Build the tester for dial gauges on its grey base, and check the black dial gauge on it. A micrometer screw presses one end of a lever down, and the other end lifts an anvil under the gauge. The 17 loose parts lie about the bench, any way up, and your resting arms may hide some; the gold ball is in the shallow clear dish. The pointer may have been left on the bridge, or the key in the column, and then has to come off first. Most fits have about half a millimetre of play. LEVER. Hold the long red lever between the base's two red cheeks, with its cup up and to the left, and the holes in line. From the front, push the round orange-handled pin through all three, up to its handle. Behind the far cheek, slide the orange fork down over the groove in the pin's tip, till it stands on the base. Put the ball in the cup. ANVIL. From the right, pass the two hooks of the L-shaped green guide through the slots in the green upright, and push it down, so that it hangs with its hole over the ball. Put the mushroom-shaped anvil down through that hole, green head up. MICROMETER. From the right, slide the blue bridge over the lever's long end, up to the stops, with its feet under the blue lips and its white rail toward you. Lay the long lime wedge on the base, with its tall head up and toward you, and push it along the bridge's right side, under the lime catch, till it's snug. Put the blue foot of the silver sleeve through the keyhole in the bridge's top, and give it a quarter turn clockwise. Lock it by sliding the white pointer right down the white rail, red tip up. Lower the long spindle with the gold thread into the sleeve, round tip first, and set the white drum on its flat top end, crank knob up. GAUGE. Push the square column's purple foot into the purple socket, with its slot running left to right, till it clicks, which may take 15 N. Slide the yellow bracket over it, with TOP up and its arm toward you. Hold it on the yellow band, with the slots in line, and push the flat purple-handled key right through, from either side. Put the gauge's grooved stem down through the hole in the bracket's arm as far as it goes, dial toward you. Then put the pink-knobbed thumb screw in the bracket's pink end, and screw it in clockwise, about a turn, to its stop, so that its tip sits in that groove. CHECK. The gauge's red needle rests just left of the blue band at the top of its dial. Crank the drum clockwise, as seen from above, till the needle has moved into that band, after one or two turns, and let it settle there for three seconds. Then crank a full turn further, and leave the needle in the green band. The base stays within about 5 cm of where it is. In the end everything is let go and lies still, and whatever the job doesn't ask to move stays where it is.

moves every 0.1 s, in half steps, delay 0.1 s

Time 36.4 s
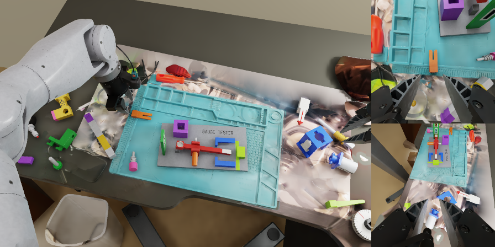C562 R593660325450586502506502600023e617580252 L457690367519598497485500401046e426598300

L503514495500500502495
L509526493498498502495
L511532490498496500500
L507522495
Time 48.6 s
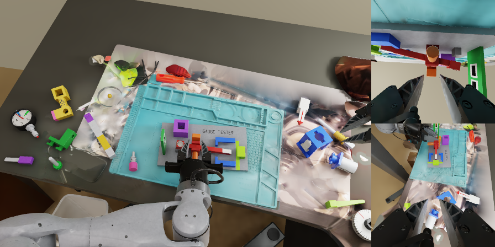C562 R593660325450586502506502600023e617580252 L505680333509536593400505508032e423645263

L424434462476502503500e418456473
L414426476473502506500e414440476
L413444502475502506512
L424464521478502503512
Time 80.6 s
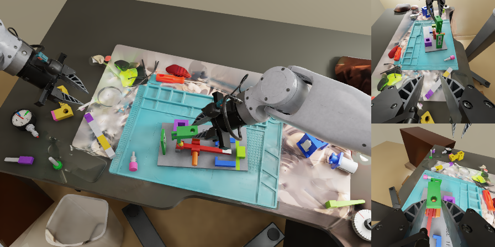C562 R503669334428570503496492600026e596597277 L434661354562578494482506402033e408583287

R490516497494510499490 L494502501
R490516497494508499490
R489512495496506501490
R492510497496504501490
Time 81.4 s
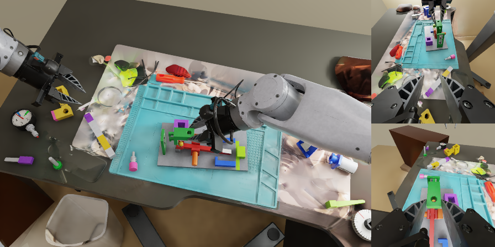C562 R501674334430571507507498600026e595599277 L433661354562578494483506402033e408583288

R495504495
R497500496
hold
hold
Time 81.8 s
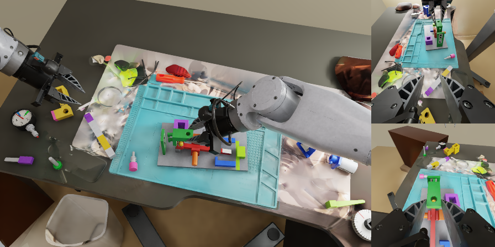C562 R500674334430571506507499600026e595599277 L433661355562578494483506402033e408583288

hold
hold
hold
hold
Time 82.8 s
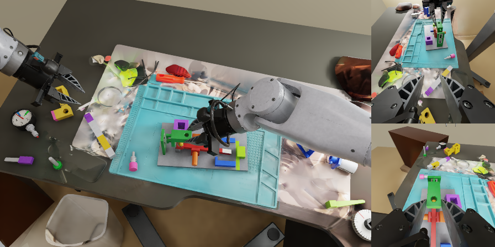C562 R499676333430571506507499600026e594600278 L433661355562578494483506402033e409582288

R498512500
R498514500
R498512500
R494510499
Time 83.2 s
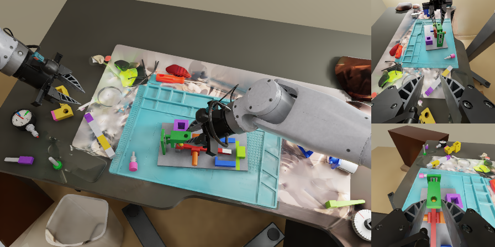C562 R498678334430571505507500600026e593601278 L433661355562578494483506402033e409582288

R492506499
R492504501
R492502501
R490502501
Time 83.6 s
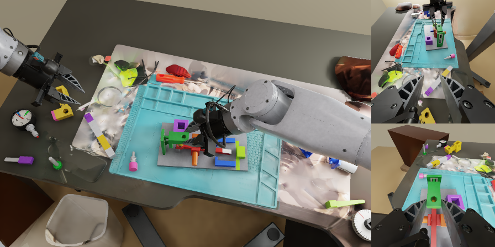C562 R497678334430571505507500600026e592602279 L433661355562578494483506402033e409582288

R490502501
R488502502
R488500502
R490500501
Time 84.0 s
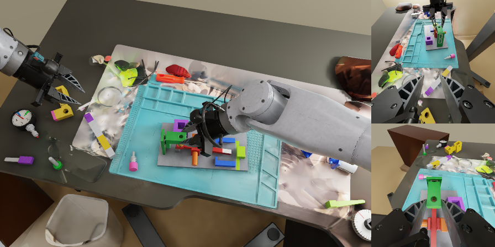C562 R495678334430571505507500600026e591602280 L433661355562578494483506402033e409582288

R494500501
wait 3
R500504500
R500504500
R500508500
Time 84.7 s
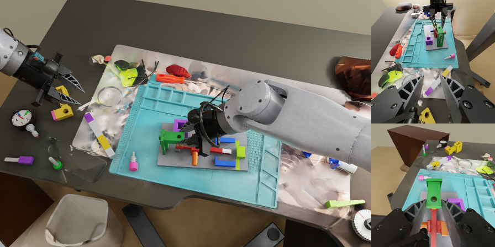C562 R494679334430571505507500600026e590602280 L433661355562578494483506402033e409582288

R500510500
R502512500
R502514500
R502510500
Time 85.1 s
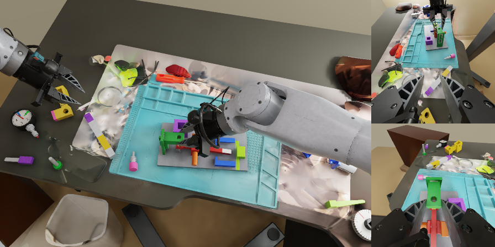C562 R494680334430571505507500600026e589603280 L433661355562578494483506402033e409582288

R502506500
hold
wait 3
R500502500500500500514
R500500500500500500512
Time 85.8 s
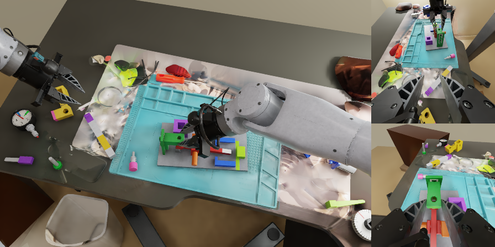C562 R494681334430571505507500600027e589604280 L433661355562578494483506402033e409582288

R500500500500500500510
hold
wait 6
R510490499 L483514480501500504507
R520480497 L464528461499500506507
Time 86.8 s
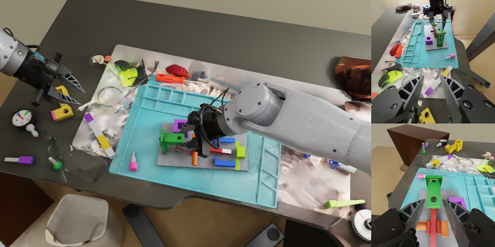C562 R495681334430571505507500600037e590603280 L432662354561579494482507402035e407582287

R528472500 L452536448497498506500
R518480502 L471522468
R519478503508500503500 L473522467498500502507
R520470501515500506500 L464528461501500504507
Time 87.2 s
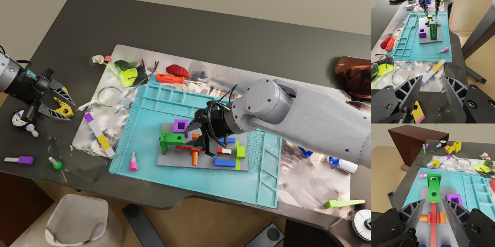C562 R499677333429571506507498600037e594601278 L426667346559581493482505402041e402582281

R529464502517500506500 L452538448499498506500
R520476501511500505500 L471522466
R513482504513498504500 L473520467499500504500
R509484505519498507500 L464528461499500506500
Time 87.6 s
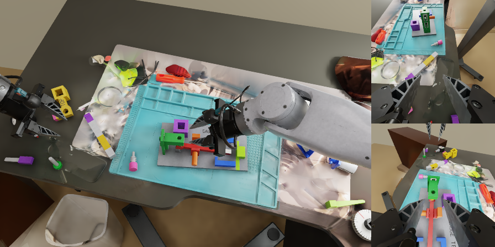C562 R502672334427567513506488599037e599599274 L419673338555583493482504402045e398583276

R508482503523498509500 L455536450497498506500
R508492499513498504500 L471522468
R508492499513498504500 L471522468499498504500
R508488501519498507500 L464530461501500506500
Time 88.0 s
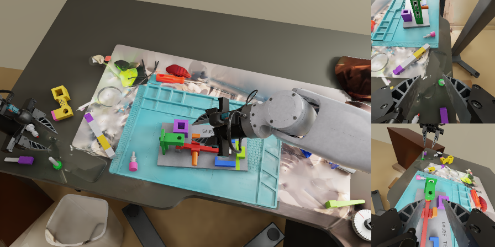C562 R503669335424562520505475597037e603599271 L412678331552585493483502402045e395584271

R510488501521498509500 L454536448499498506500
R508494499513500504500 L473522467
R510490499519498505500 L490508489e500498498
R512480500530496510500
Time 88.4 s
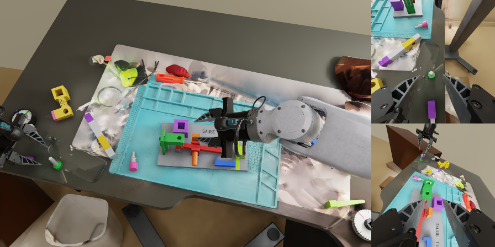C562 R505666335421554527505460592037e606600267 L406683324550586493484501401045e393585267

R516480502532496512500
R518482502532496512500
R516482502534498511500
R516482500534498511500
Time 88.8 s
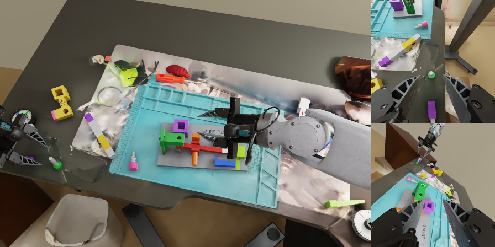C562 R508661337416539537506439579037e610602262 L406683324550586492483501401045e393584267

R516482498532496512500
R516482502532496512500
R519484503534498511500
R519482505534498511500
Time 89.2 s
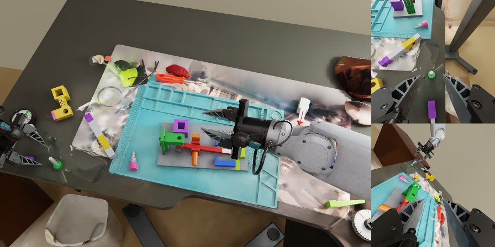C562 R510657336412521542510421561037e611605259 L406683324550586493483501401045e393584267

R517482504532496512500
R517480506534496513500
R511490505519498507500
R509494505515500506500
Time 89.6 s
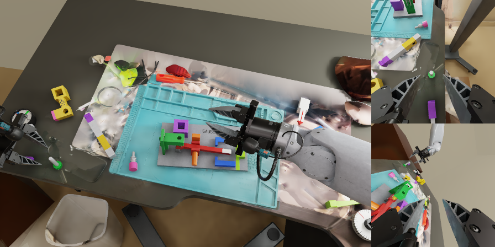C562 R513653337409505542515411544037e611608258 L406683324550586493483501401045e393584267

R508484503521498507500
R508488503521498507500
R505494503511500505500
R505496503508500503500
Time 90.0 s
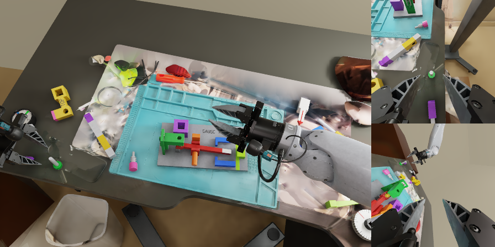C562 R514651337409496541518407532037e610610258 L406683324550586493483501401045e393584267

R505492503513498504500
R506492503513498506500
R506492503513500506500
R506492503513500504500
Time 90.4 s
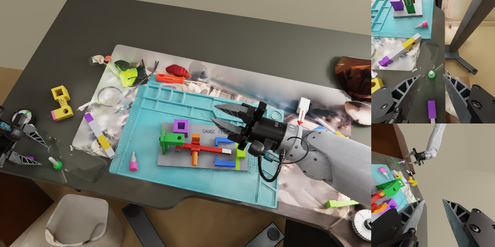C562 R515649337409489539521405523037e610612258 L406683324550586493483501401045e393584267

R503496504508500503500
hold
hold
hold
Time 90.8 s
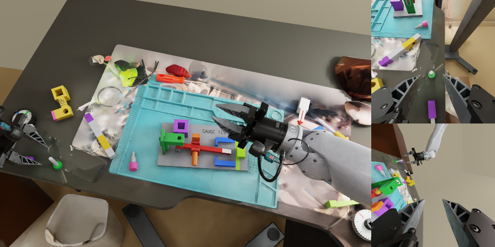C562 R516649338409487538522405520037e609613258 L406683324550586493483501401045e393584267

hold
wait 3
L506514499500500500485
L508526501500502500485
L508532497498502500490
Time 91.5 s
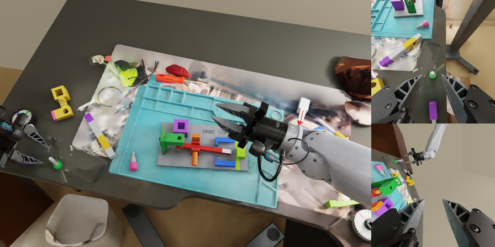C562 R516648338409487539522405520037e609613258 L407686325550586493483502401032e394585268

L503522495
L505516495
L508514499
L508514497
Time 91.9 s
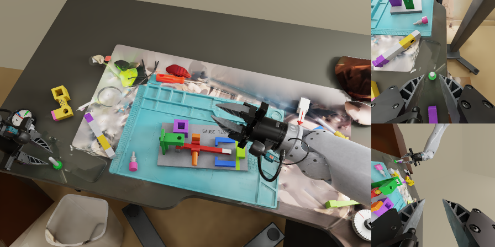C562 R516648338409486539522405520037e609613258 L408689325550587493483501401030e395585271

L508514497
L510514497
L510512499
L508510497
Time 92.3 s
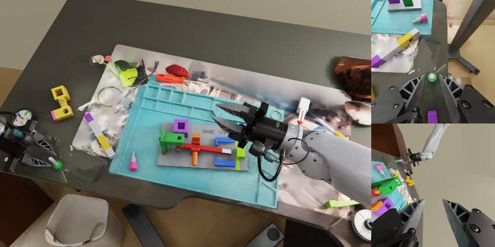C562 R516648338409486539522405520037e609613258 L409692324549587492483501401030e396586272

L506504499500500500470
L504502499500500500470
L502500500500500500483
L502500500500500500491
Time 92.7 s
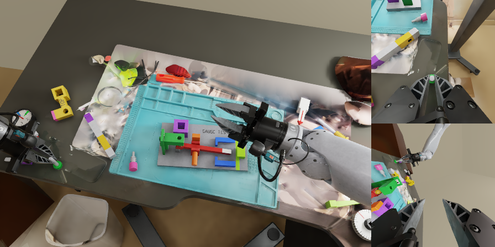C562 R516648338409486539522405520037e609613258 L409693324549587493483501401010e396586272

L502500500500500500491
L502500500500500500491
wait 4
R475496511498498500500 L506470497497498496491
R448492521 L511442492493498495491
R458488516 L535442489488492486491
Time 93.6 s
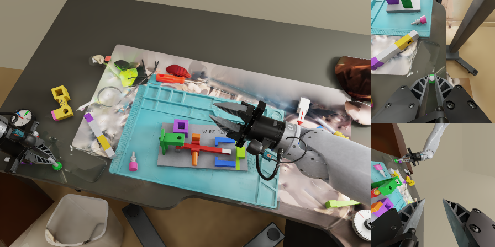C562 R511648340409487538522405521037e608614260 L410687323550586490484498401010e395585270

R482492504 L556454482483486478491
L540476482486490486491
L542476482484490484491
L555470476479486479491
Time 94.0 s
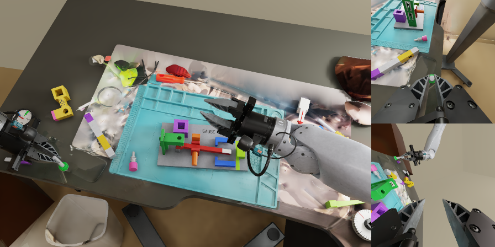C562 R509647340408487538522405521037e606614262 L420680319562577485492488401010e393585267

L540480480484492486491
L540480482484492486491
L556472480479486481491
L542480482484490484491
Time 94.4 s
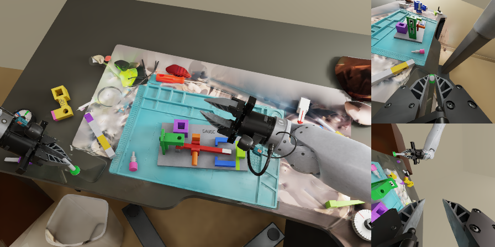C562 R509647341408487538522405521037e606614262 L430675315572566482498475403010e393585267

L544478494484492484491
L557472504479488481491
L543480506484492486491
L543482506484492486491
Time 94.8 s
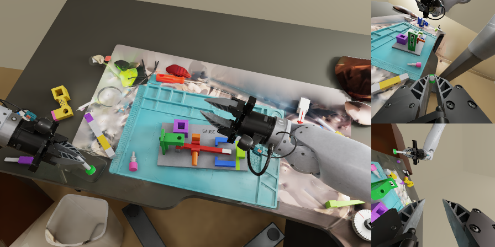C562 R509647341408487538522405521037e606614262 L440671315581555480501464407010e394585270

L556474512479488483491
L546480510484492486491
L548480510484492484491
L558474514479488481491
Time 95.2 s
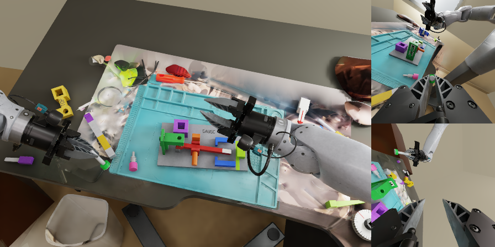C562 R509647341408487538522405521037e606614262 L450666318589542481504452412010e396586273

L546480510484492486491
L547480508484492484491
L558472514479488481491
L548480510484492484491
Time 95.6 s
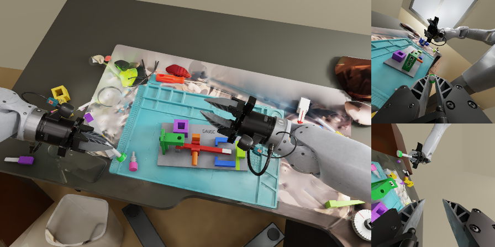C562 R509647341408487538522405521037e606614262 L461661321594528484504440420010e399588277

L547482516484492486491
L554476525479490483491
L554476523484492484491
L548482528486492486491
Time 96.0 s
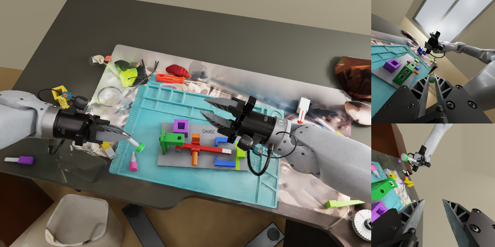C562 R509647341408487538522405521037e606614262 L470656325598516488502431428010e402590281

L552480539484490484491
L557478545484490484491e519526522
L536488527491494491491e509522509
L534486530490494489491
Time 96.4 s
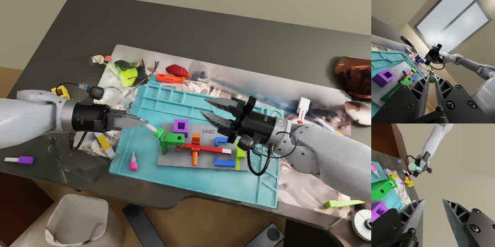C562 R509647341408487538522405521037e606614262 L480652332600506493500424435010e406593285

L544480540484490486491
L552478541484492484491
L536486527490494489491
L530490524493496493491
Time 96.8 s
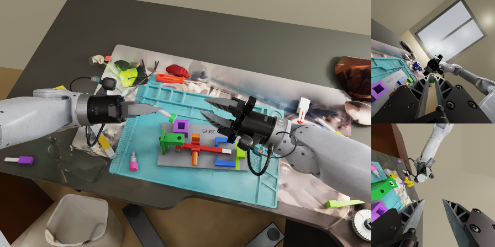C562 R509647341408487538522405521037e606614262 L488649339600496499496418443010e409596288

L528488524491494491491e506520503
L527488522493494491491e506522501
L521490517495496493491
L516492516495496495491
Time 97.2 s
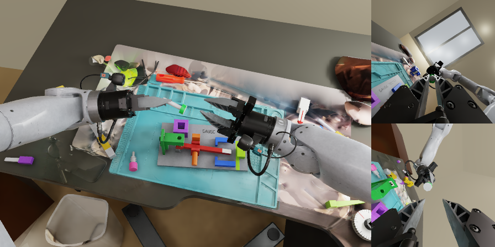C562 R509647341408487538522405521037e606614262 L493647343600491503494415448010e411599289

L514492514495498497491
L512494511495498497491
L510494511
L507496509497498496491
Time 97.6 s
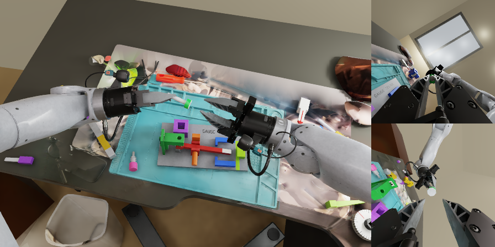C562 R509647341408487538522405521037e606614262 L495646345599489504493414450010e412600290

L507496509e499514496
L509496507498498498491e497516494
L505494509
L503496504
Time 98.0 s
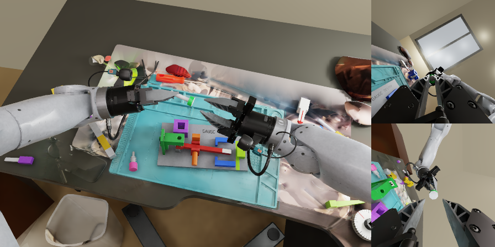C562 R509647341408487538522405521037e606614262 L497645347599488506493413451010e412601290

hold
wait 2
R487498506
R475498509
R471496510500498502500
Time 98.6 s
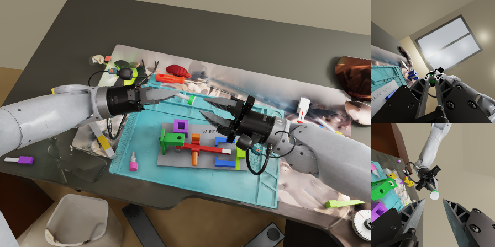C562 R507647341408487538522405521037e605614263 L497645347599488506492413451010e412602290

R481494509
R485496508
R485496506
R485496506
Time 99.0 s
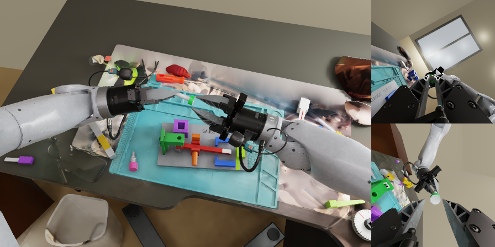C562 R504647343408486537523405521037e603615265 L497645347599488506492413451010e412602290

R489496506
R491496507
R491496507
R489496506
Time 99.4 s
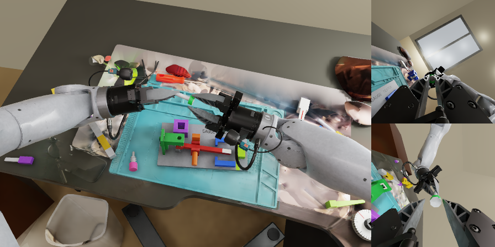C562 R502647344408486537523405521037e601615266 L497645347599488506492413451010e412602290

R491496505
R496496503500500502463
R500496502502500502463
R500500502500500500477
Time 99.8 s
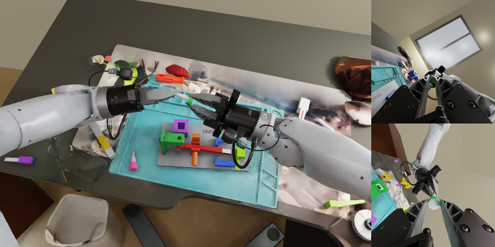C562 R500646344408485537524405521023e601615267 L497645347599488506492413451010e412602290

R500502500500500500478
R500502500500500500478
R500502500500500500478
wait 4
L500500500500500498514
L500500500500500498510
L500500500500500500507
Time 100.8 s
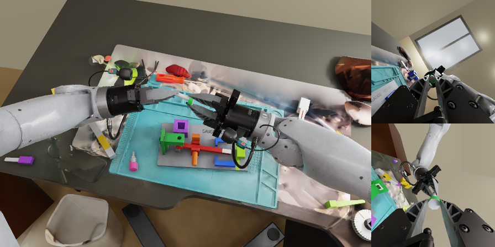C562 R501646344408486537523405521023e600616267 L497644347599487505491413451019e412602290

L498504500
hold
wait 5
L476506499
L451508497
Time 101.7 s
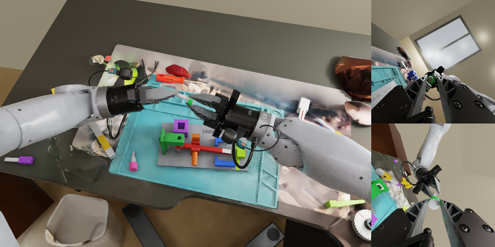C562 R500646344408486537523405521023e600616267 L496644347599487505491413451019e411601289

L432512501499498506500
L428514504500498512500
L434510505502498512500
R497504496498498484490 L435512509503496522500e472490474
